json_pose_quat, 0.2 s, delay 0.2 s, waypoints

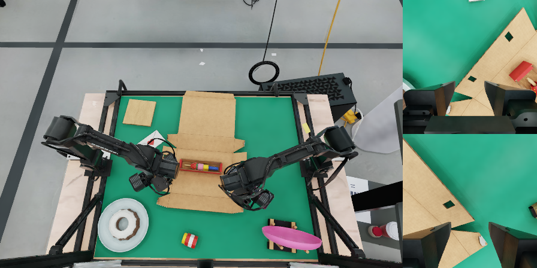R -118 -161 68, -14 -6 -99, -65 -75 14, 50. L -57 196 69, 0 0 -100, 55 -83 0, 49. Camera -284 9 1012, 40 1 -91, 1 -100 -1
{"right": {"position": [-0.118, -0.161, 0.068], "rotation": [0.054, 0.934, -0.350, -0.057], "gripper": 0.050}, "left": {"position": [-0.057, 0.196, 0.069], "rotation": [0.000, 0.957, 0.290, 0.002], "gripper": 0.049}}

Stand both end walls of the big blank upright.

{"right": {"position": [-0.102, -0.157, 0.070], "rotation": [0.036, 0.969, -0.241, -0.035], "gripper": 0.063}, "left": {"position": [-0.035, 0.188, 0.069], "rotation": [0.001, 0.983, 0.182, 0.005], "gripper": 0.062}}
